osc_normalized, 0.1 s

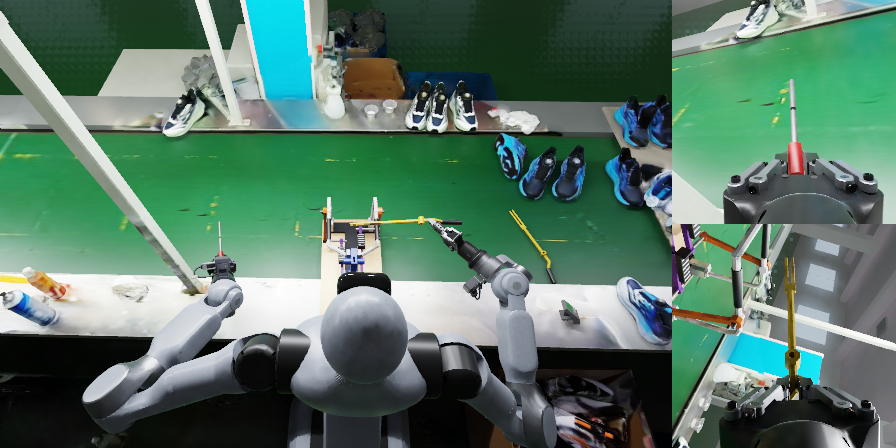R 458 -232 346, 74 67 -3, -18 24 95, 10. L 431 476 136, 75 33 -57, 22 -94 -26, 17. Camera -192 33 1330, 54 2 -84, 3 -100 -1

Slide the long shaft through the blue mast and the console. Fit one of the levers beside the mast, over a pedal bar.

[-0.022, 0.080, 0.014, -0.043, -0.031, 0.049, 1.00, -0.019, -0.030, 0.018, 0.002, -0.003, -0.067, 1.00]
